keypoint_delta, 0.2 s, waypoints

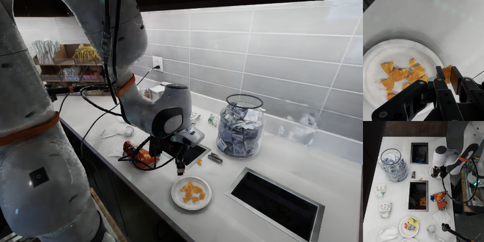R -12 516 508, 1 100 -1, -10 1 99, 16. Camera 574, -1 50 87, 100 1 0

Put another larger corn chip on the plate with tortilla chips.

R517512443506500499490499505
